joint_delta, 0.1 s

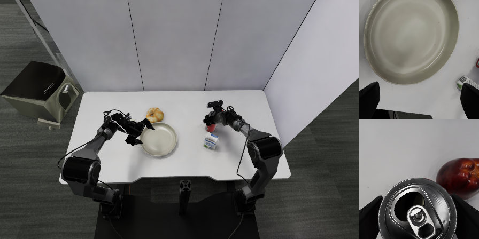R joints 15 101 -60 -3 22 3, 408 -189 113, 53 14 -84, 27 -96 0, 66. L joints -11 83 -53 -33 51 -29, 285 157 158, 17 -47 -87, 56 -68 48, 84. Camera -200 16 1060, 54 -2 -84, -2 -100 2

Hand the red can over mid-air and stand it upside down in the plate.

R496499501505500493493 L500500500500500500501
